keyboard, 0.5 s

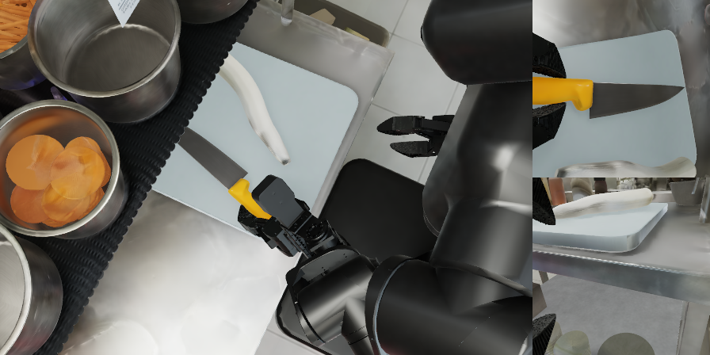R 221 1018 365, -88 47 12, 46 88 -6, 95. L -28 971 223, -50 73 47, 68 0 73, 30. Camera 1017, 0 96 27, 100 0 0

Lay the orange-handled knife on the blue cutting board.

R> x1 L> d2 f10 w5 x30
